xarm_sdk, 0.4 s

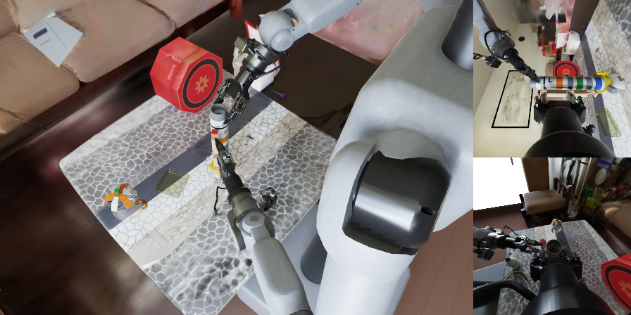R 460 -19 303, 19 63 -75, 95 -30 -1, 56. L 425 36 240, 87 -50 0, 0 1 -100, 67. Camera 28 449 992, 36 -46 -82, -79 -62 0
right.set_servo_cartesian([460.2, -18.6, 303.4, -179.3, -41.5, 71.9])
right.set_gripper_position(542)
left.set_servo_cartesian([425.2, 35.9, 240.1, -90.2, 0.2, -120.1])
left.set_gripper_position(645)

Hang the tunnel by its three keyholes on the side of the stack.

right.set_gripper_position(141)
left.set_servo_cartesian([425.7, 29.3, 239.2, -90.7, 0.4, -120.5])
left.set_gripper_position(247)
